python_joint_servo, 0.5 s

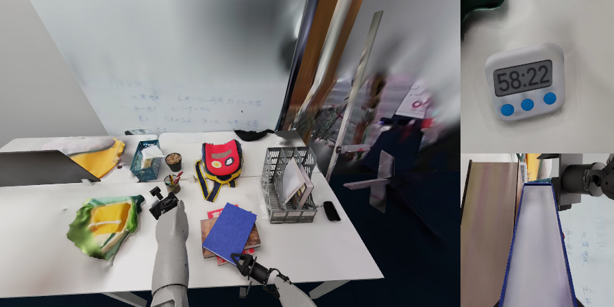R joints 9 -17 31 77 96 28 -31, 406 48 91, 49 87 -2, 2 2 100, 28. L joints 14 -4 17 -66 17 23 -37, 657 426 93, 49 56 -66, 76 -65 1, 88. Torso joints -146. Base. Camera 159 59 913, 74 0 -67, 0 -100 0
right.servo_j([0.159, -0.292, 0.540, 1.351, 1.669, 0.481, -0.550])
right.gripper.move(0.028)
left.servo_j([0.250, -0.064, 0.301, -1.154, 0.301, 0.395, -0.652])
left.gripper.move(0.088)
torso.move(-0.146)
base.move(0.000, 0.000, 0.000)

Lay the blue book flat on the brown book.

right.servo_j([0.145, -0.280, 0.546, 1.322, 1.676, 0.468, -0.568])
right.gripper.move(0.000)
left.gripper.move(0.090)
